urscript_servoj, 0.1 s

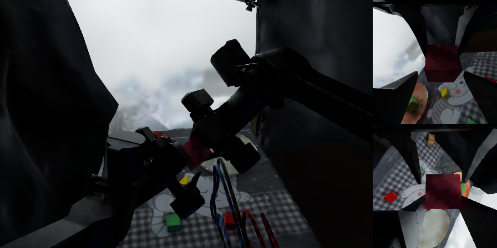R joints 24 104 104 -65 -21 -101, 368 -26 216, 22 48 -85, 73 51 47, 44. L joints -27 80 43 19 16 35, 357 12 198, 68 -67 -29, -71 -52 -48, 77. Camera -69 73 624, 78 -12 -61, -15 -99 0
servoj([0.4136, 1.8220, 1.8183, -1.1358, -0.3583, -1.7582]) # right
rq_move(125) # right
servoj([-0.4740, 1.3959, 0.7427, 0.3391, 0.2879, 0.6120]) # left
rq_move(27) # left

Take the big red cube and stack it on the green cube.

rq_move(141) # right
servoj([-0.4841, 1.4450, 0.7683, 0.3642, 0.2779, 0.6082]) # left
rq_move(64) # left
